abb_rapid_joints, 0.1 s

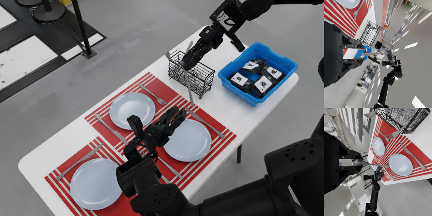R joints -93 -41 92 -84 84 -42 -23, 537 4 295, 14 79 -59, -81 44 40, 21. L joints -49 46 -83 -66 85 -12 -67, 465 100 177, 11 -99 6, -88 -7 47, 35. Camera 38 577 1059, 44 -40 -80, -68 -73 -1
T_ROB_R: MoveAbsJ [-93.0,-41.1,91.8,-83.8,83.6,-41.7,-23.2], vmax, fine, tool0;
T_ROB_R: g_MoveTo 20.8;
T_ROB_L: MoveAbsJ [-49.1,46.1,-82.7,-66.1,85.1,-11.7,-67.2], vmax, fine, tool0;
T_ROB_L: g_MoveTo 34.6;

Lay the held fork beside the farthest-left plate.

T_ROB_R: g_MoveTo 0.0;
T_ROB_L: MoveAbsJ [-49.9,46.0,-83.1,-69.6,85.1,-8.8,-63.0], vmax, fine, tool0;
T_ROB_L: g_MoveTo 35.6;
